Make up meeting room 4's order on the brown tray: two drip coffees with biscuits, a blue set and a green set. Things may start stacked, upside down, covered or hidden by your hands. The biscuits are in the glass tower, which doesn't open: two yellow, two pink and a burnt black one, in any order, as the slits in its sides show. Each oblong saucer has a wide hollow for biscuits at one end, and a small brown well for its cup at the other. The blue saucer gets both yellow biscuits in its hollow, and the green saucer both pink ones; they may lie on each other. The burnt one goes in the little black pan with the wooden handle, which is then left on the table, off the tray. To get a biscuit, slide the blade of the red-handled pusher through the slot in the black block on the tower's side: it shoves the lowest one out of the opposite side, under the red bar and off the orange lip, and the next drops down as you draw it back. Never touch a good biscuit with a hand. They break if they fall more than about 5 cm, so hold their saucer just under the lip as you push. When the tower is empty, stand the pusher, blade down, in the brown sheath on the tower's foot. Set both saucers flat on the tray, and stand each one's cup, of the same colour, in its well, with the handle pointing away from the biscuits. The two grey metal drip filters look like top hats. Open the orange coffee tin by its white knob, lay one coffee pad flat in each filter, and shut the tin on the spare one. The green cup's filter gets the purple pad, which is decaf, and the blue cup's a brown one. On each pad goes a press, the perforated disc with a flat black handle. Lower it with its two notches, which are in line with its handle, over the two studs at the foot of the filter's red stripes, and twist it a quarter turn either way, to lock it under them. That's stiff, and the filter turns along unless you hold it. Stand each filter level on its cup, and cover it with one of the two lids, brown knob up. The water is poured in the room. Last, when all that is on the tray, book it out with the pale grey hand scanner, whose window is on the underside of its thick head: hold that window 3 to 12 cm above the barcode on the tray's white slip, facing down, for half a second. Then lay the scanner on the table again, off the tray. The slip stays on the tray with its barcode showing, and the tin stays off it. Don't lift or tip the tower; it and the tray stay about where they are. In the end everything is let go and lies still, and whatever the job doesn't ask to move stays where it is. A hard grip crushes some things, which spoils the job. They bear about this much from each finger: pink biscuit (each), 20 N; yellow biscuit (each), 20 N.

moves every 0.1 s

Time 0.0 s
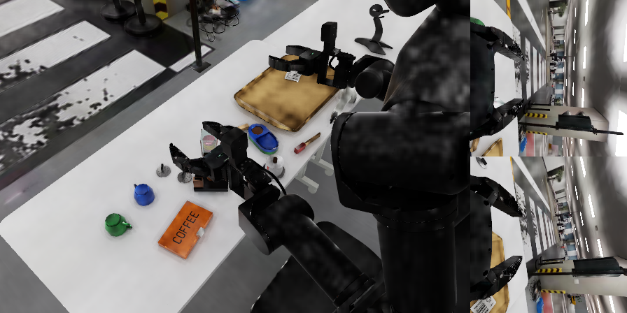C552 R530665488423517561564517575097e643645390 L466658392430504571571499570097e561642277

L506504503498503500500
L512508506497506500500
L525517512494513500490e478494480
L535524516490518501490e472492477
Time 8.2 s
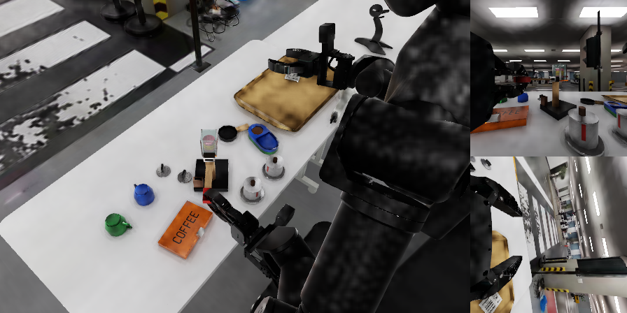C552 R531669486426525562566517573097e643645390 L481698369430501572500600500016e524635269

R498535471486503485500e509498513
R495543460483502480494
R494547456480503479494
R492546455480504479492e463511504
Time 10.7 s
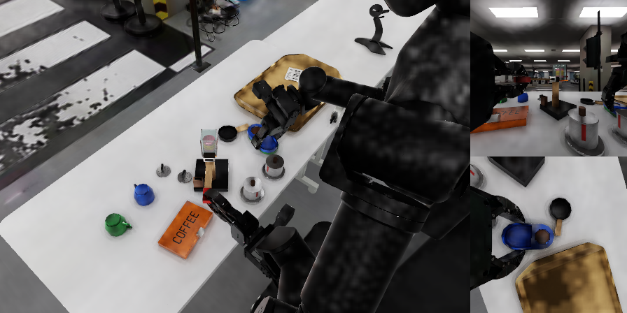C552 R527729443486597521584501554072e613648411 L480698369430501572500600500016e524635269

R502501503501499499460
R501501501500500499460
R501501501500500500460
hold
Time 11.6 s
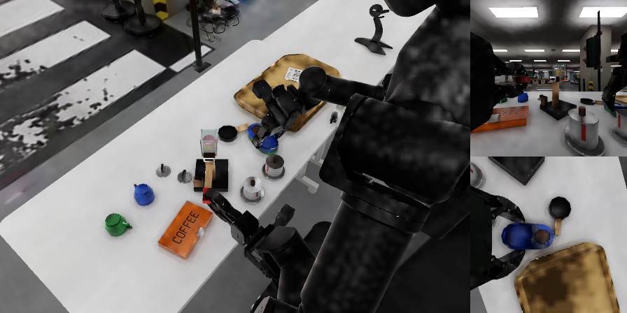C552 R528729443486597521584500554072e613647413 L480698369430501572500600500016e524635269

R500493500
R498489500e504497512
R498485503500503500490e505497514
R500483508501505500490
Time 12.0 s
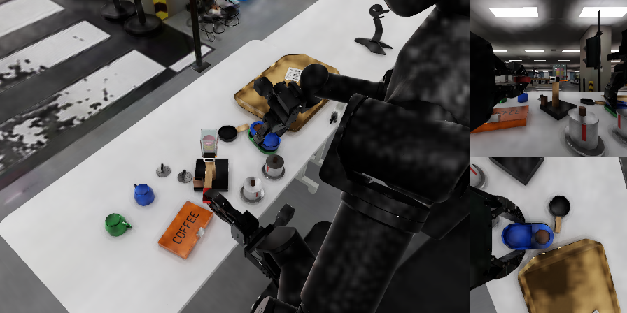C552 R529725444488597521585499552072e615647415 L480698369430501572500600500016e524635269

R501480515501513501490
R506479523501522501490
R511481530500531502490e502501497
R514483536499536502490e500500500
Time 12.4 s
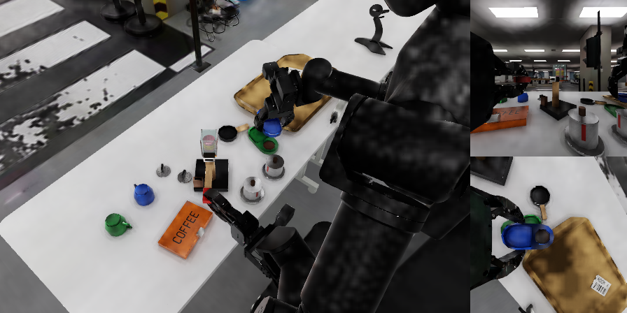C552 R534718454496597525598499519072e615647413 L480698369430501572500600500016e524635269

R518489542501536500490
R515494541500536501490
R515501540500536502490
R516505541500537501490e482495512
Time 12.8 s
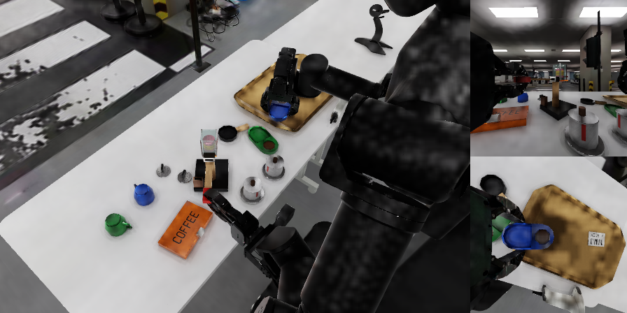C552 R542717471509597524594499467072e609647413 L480698369430501572500600500016e524635269

R516512539500537501490e477492518
R515515541501537500490
R511519533500533501490
R507520527500528501490
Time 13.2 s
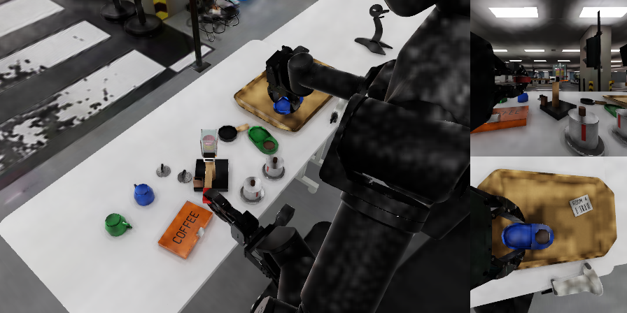C552 R549725486520596518567500426072e599643419 L480698369430501572500600500016e524635269

R504518517500518500490e476484521
R500516510500510501490e485486520
R499509507501503500490
R498505503
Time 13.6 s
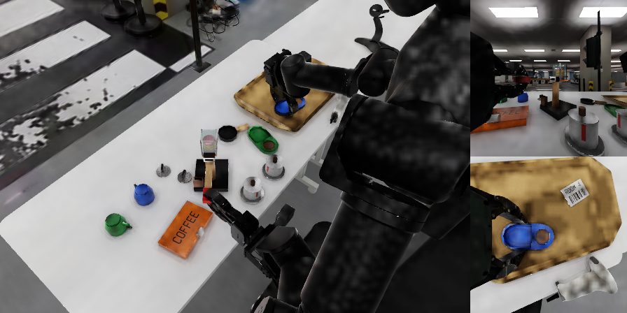C552 R550731489522596515556500417072e593639424 L480698369430501572500600500016e524635269

R496502501500500500514
R497501499500500500514
R497501498500500501512e503499505
R496500499500500501506e503499505
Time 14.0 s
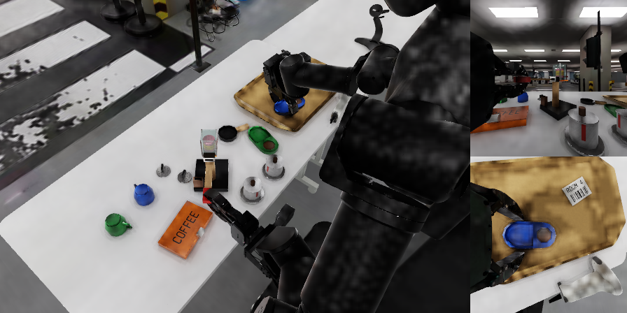C552 R550732489522597514556499417084e592638426 L480698369430501572500600500016e524635269

R499498503
R497498502
R496499500
R497499500
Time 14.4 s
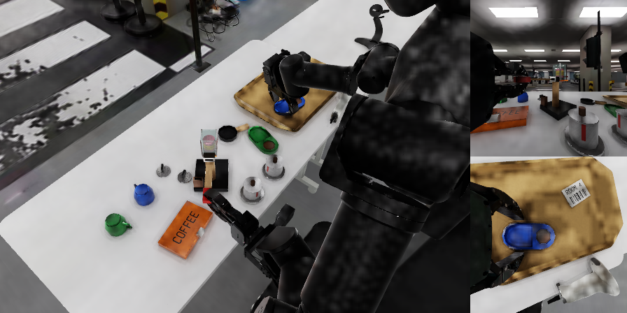C552 R550732489522596515556500417085e592638426 L480698369430501572500600500016e524635269

hold
hold
hold
hold
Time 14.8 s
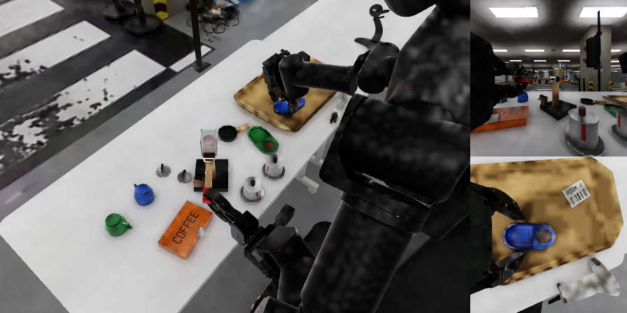C552 R549731489522596515556500417085e592638426 L480698369430501572500600500016e524635269

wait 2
R501499500
R501498500
R500495500
R501493499
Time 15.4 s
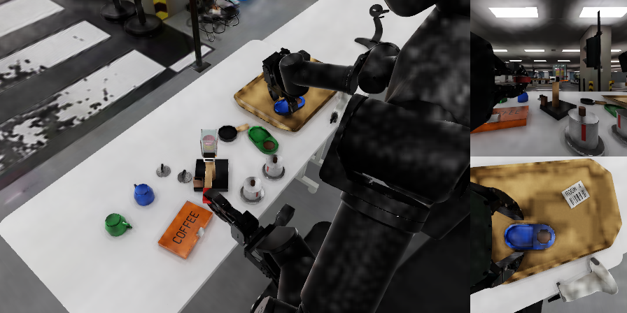C552 R549730489522597514556500417085e594638427 L480698369430501572500600500016e524635269

R498490498500494500500e516503506
R496490497500488500500e522504508
R492491495502476499491
R486492490500468500491
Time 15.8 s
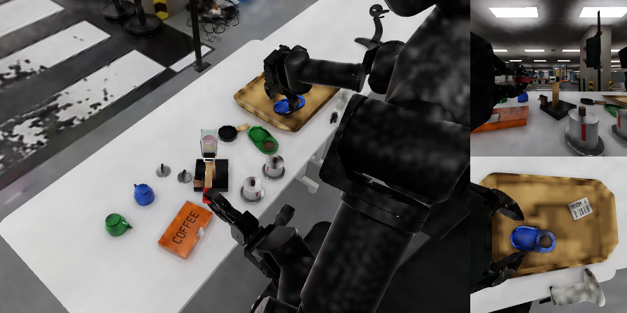C552 R546726488517597519574500433081e602639429 L480698369430501572500600500016e524635269

R484493486500460499484
R482492488501456499488
R480493486500454500484
R480492487500453500489
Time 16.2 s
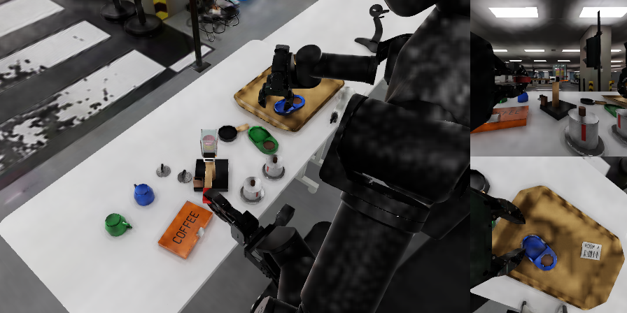C552 R538723482503597525600500490064e612638436 L480698369430501572500600500016e524635269

R481490488501453500485
R479488488501454500489
R479489489501454499485
R478490490501454499489
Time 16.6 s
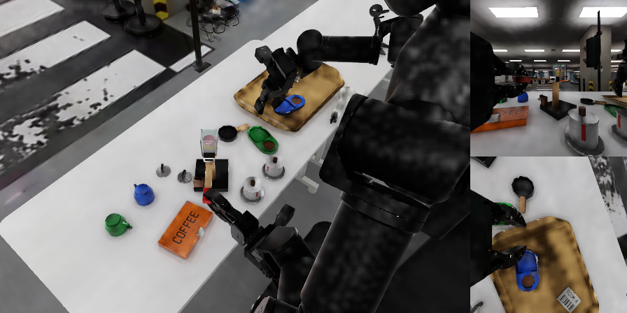C552 R529720476485597521584501555049e613630446 L480698369430501572500600500016e524635269

R479491490501454499485
R480492490501454499489
R480494490501455499487
R479496489501455499491
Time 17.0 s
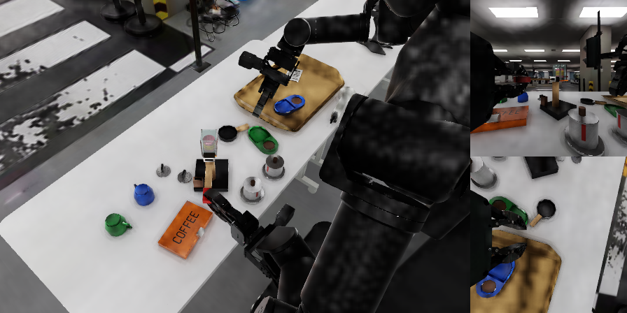C552 R520718471475596507532501595034e604619455 L480698369430501572500600500016e524635269

R480500488501455499492
R481503487501454499495
R483506488501458499500
R487508491502463499500
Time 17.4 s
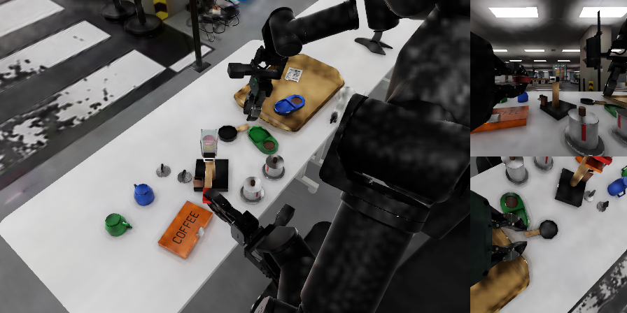C552 R512719465475596491471501596028e595611457 L480698369430501572500600500016e524635269

R492508495502475499500e487498496
R496506497501484499500e492502495
R498503497500493500500
R500502498
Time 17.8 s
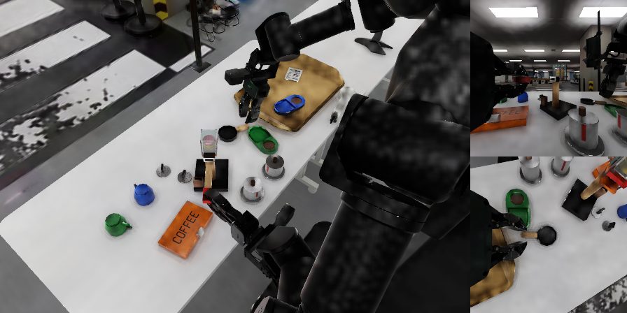C552 R510720465477597488452500588028e591610456 L480698369430501572500600500016e524635269

hold
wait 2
R497504496
R494506494500501500500
R490511491500503500500
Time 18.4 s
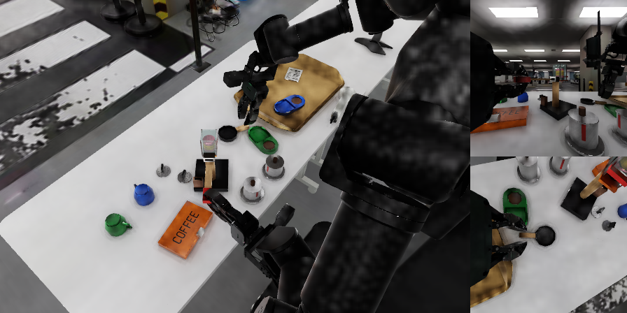C552 R509722464477597488453500588028e590611455 L480698369430501572500600500016e524635269

R488515490500503500500
R491517491
R494516494499502500500
R498512498
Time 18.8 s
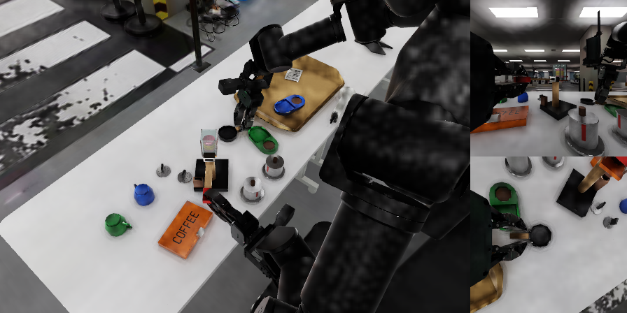C552 R505728461477597489456500590028e584615449 L480698369430501572500600500016e524635269

R499509498
R500504499500500500471
R500502498500500500471
R500501499500500500480
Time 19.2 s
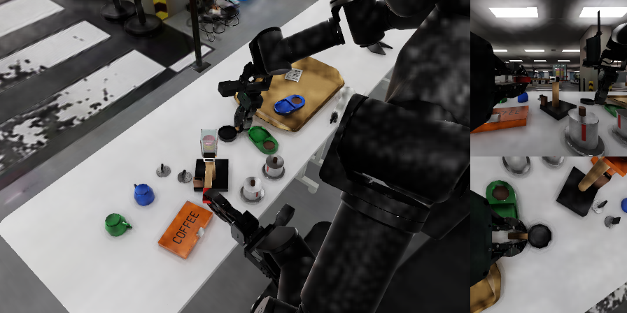C552 R505729461477597489456500590016e583616448 L480698369430501572500600500016e524635269

R500501499500500500485
R500501499500500500485
R501501499500500500485
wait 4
L500500500500500500509
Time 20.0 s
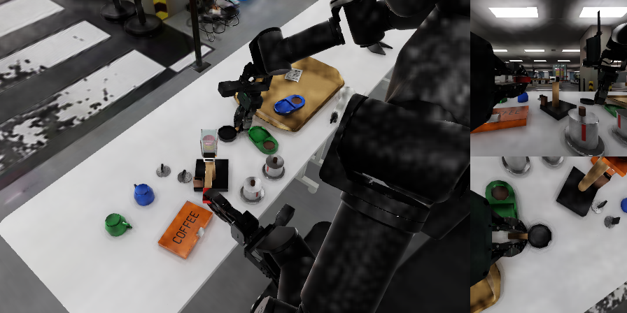C552 R504729460476596489456500590016e583616448 L480698369430501572500600500016e524635269

hold
hold
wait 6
R500499500 L500501503
R500497500 L500501505501501500500
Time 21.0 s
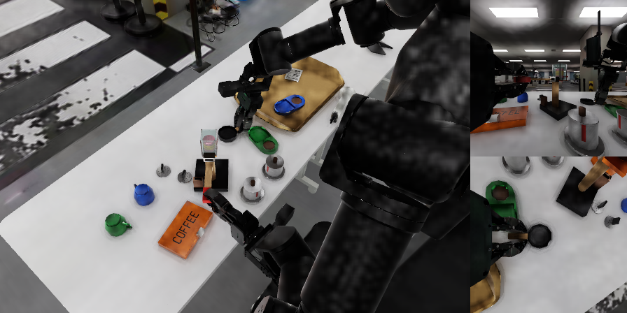C552 R505729460477597489456500590016e584616448 L480698370430500572501600500016e524635270

R500493501 L500500507
R499489501 L500501506501501501500
R494483499 L501501506
R490478495 L501501504
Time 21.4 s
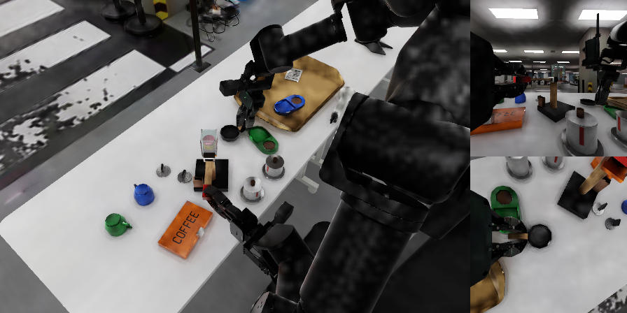C552 R507727459478597489457501590016e585615450 L480698372431499572500600501016e524636271

R484473483500498502490 L501500506
R480469474 L501500507
R474464462500497502490 L501500509
R470461456500496501490 L500501509
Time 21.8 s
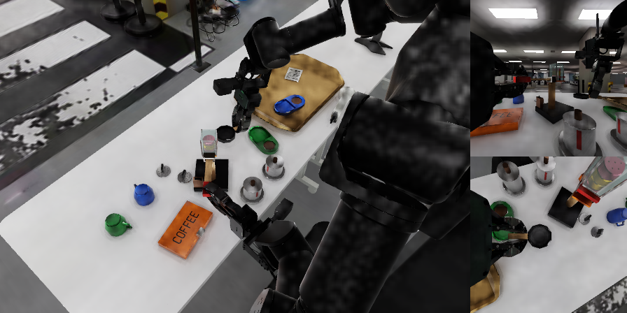C552 R502716448479597488455501589016e584611451 L480698375431499572500600501016e524637273

R470463452500496502490 L501500507
R473467454501497502490 L501500504
R481477463 L501500502
R483482468
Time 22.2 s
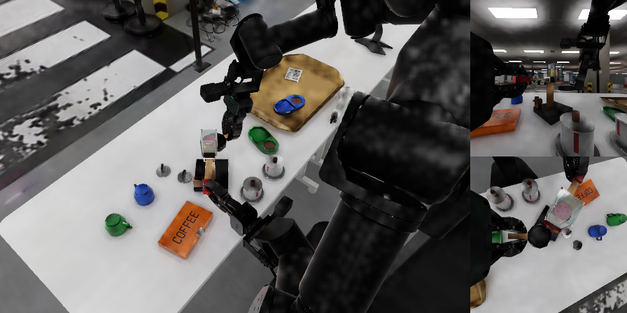C552 R494707431480597488452500588016e577610448 L480698377431499572500600501016e524638274

R490489481e496504494
R494494486e499505496
R496497493
R495496497
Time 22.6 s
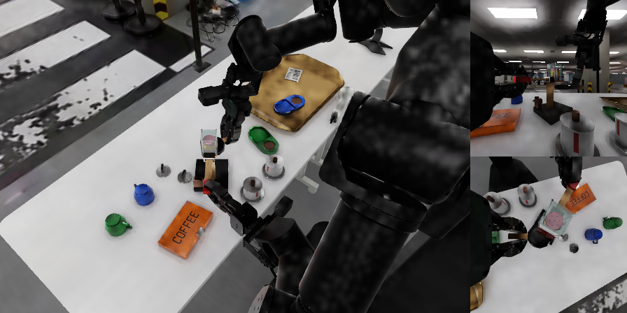C552 R494706427479597488452500588016e576611446 L480698377431499572500600501016e524638274

R495496499
R495496500
R495496500
R495496500
R496496500
R497497500
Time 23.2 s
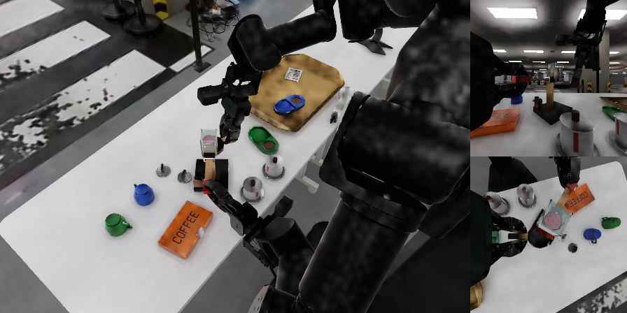C552 R493705426479597488452500588016e576611446 L480698377431499572500600501016e524638274

R498498500
hold
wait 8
R499499500499499501490 L500500503
R499498501 L500501506
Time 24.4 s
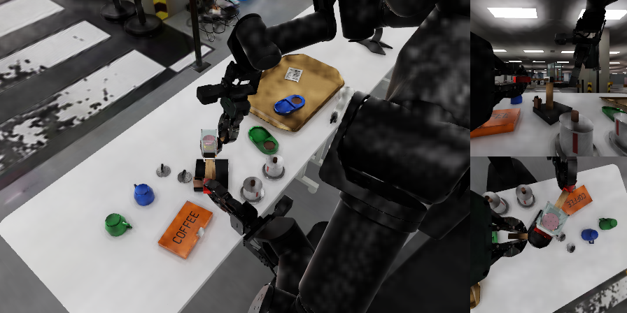C552 R492704426478597487451500587016e576611446 L481698378431499573500600501016e524638275

R500498503 L500501512
R500498503500499500490 L500501515
R500499502 L500501518
L500501519
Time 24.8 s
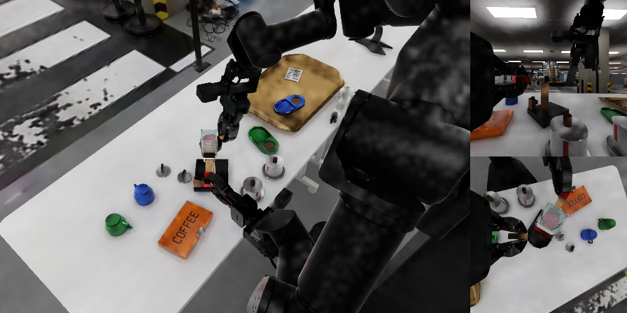C552 R491703426477597487450500587016e576610447 L481698384431499573500600502016e525641279

L500501518
L500502516
R501500503 L500502513
R501500504 L500502512
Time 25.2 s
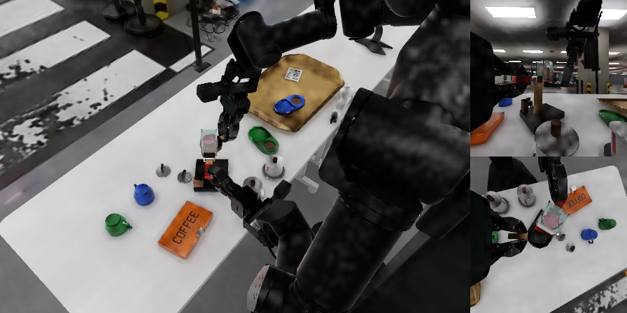C552 R492703427478597487450500587016e577610447 L481698391431498573499600502016e525643284

R500500508 L500502510
R500501510 L500502509
R501501510 L500502506
R501500506 L500502505
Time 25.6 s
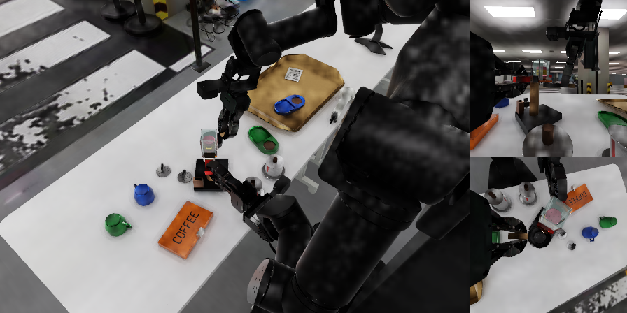C552 R492703430478597487450500587016e577609448 L481698394431498573499600502016e526644287

R500500503 L500502502
hold
L500502499
L500502499
L500502499
L500502499
L500502499
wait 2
R501500502 L500501496
R501500504 L500501494
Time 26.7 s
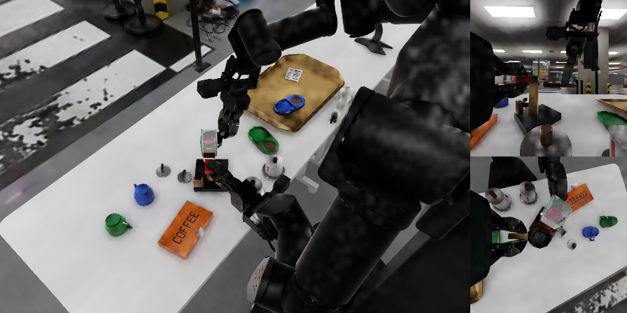C552 R492703431478597487450500587016e577609448 L481698395431498573499600502016e525644287

R501501510 L500501487
R500501514 L500501482
R504507522 L499501478
R506513526 L499501478
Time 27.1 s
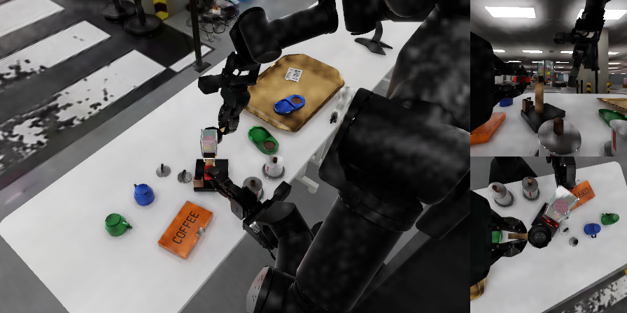C552 R492705437477596486450500587016e578608450 L481698388432498573499600502016e525642282

R511523532500502500490 L499501477
R513529534500503500490 L499501478
R518534535500504499490 L499501479
R518535534500504499490 L499500480
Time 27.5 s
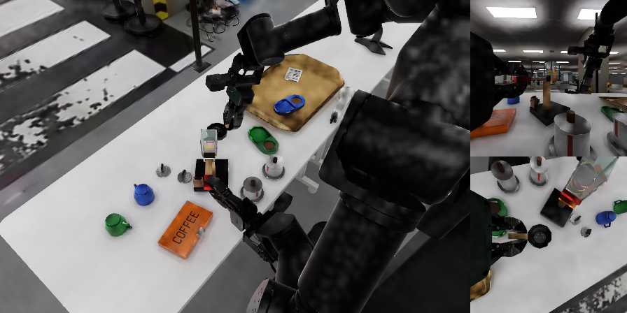C552 R496715451476596487453500588016e581611450 L481699380431499573500600501017e525640277

R516533530500503499490 L500499485
R514532525 L500499490
R508526513 L500498496
R506522507500502499490 L499498498
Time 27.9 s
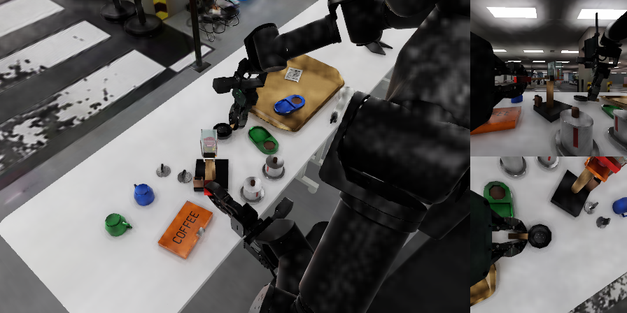C552 R500726460476596488455500589016e581615447 L481699377431499573500600501017e524638274

R503515501 L499498499
R502510498 L499498499
R501505498500500499514 L499497500
R501503498500499499514 L499497500
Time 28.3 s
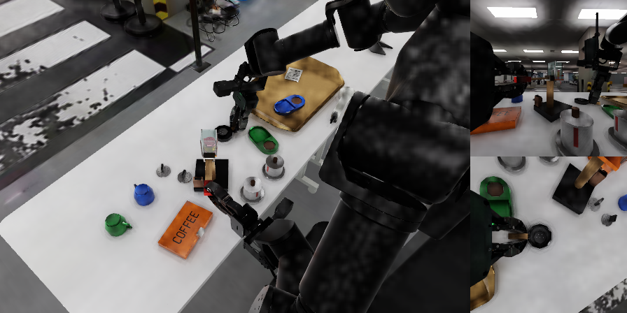C552 R501729461477597489456500590019e579616444 L481699376431499573500600501017e524638274

R500502497499499500512 L499498500
R500501498499500500506
hold
R500501498
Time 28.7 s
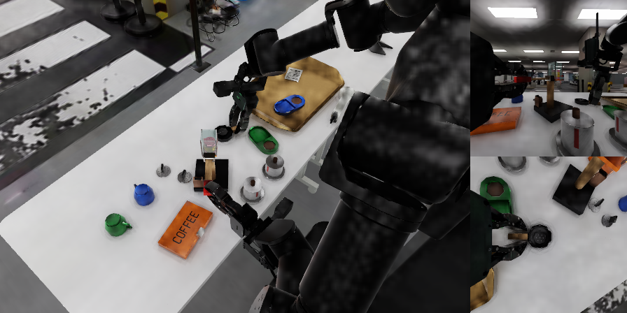C552 R501729460477597488455500589028e578616444 L481699376431499573500600501017e524638274

hold
hold
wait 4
R500499499
R500497500
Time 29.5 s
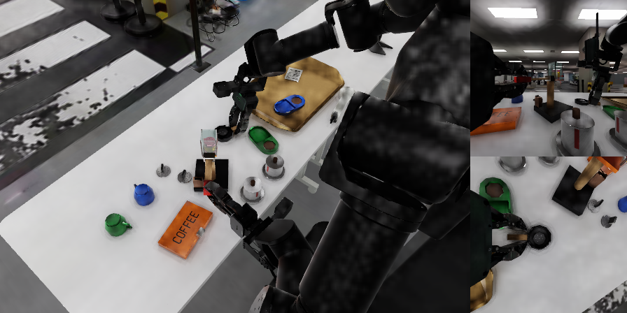C552 R501729460477596487455501589028e579616444 L480699376431499573500600501016e524638274

R500494501
R500491503
R501488501501504502500
R504488499502508503500
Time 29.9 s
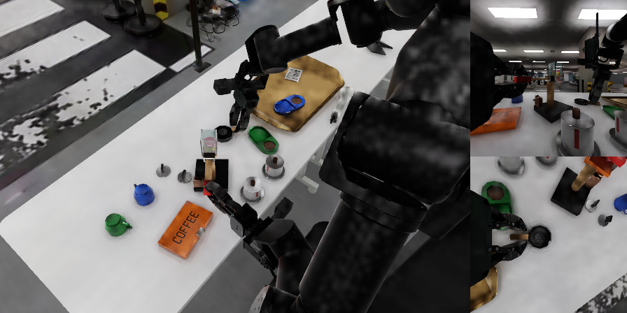C552 R501727460476596489458500591028e581615447 L480699376431499573500600501016e524638274

R511491494502516506514
R515494488502522508514
R523497484501529510524
R523497481502533512518
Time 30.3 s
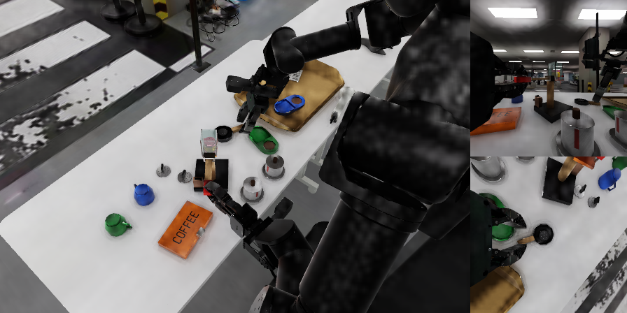C552 R507723457461592506495491599047e601623450 L480699376431499573500600501016e524638274

R529499479502536513526
R530500477501538513519
R533501477501541514524e557542445
R534501476502542514517e550538434
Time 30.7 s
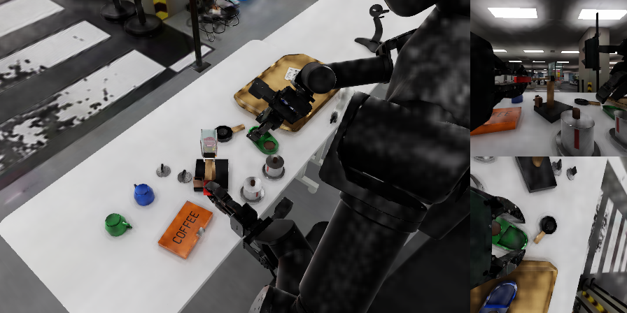C552 R517722451455582536552491585074e623638435 L480699376431499573500600501016e524638274

R533503473501537513515
R529503477501533511508
R520502484500523508500
R513502487500514505500
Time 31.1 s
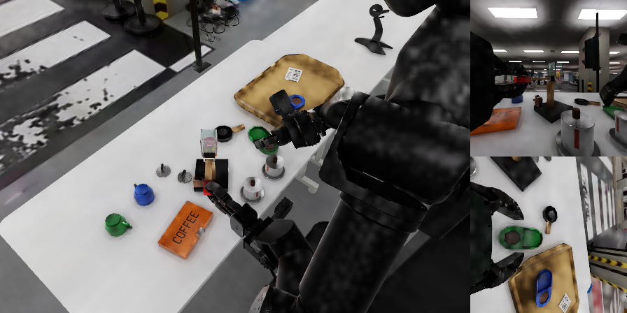C552 R527722444462575555582500557085e632646415 L480699376431499573500600501016e524638274

R507501498501507502500
R502501498
hold
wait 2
R500504501
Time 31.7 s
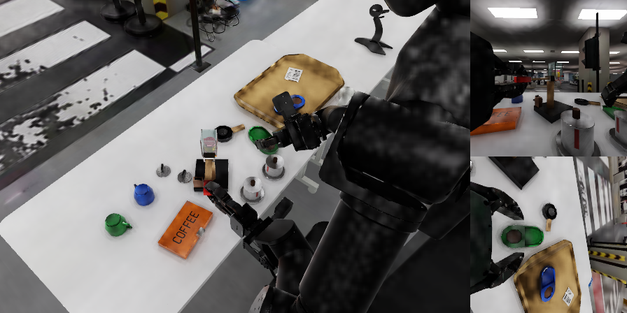C552 R528722444464574556584500554085e632647412 L480699376431499573500600501016e524638274

R499509502
R499516503
R498518503
R499515501
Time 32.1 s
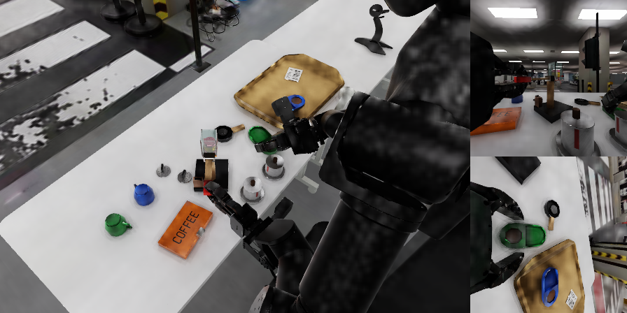C552 R528729445464574556584500554085e630647411 L480699376431499573500600501016e524638274

R499510500
R498504500500500499460
R498500500500500500460
R498499500500500500460
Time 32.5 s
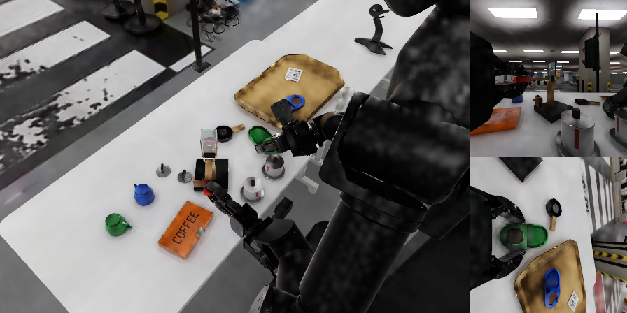C552 R528730445464574556584500553072e629647411 L480699376431499573500600501016e524638274

R499500500500500500460e498499505
R499500500500500500460e498499505
R499500500501500500460
hold
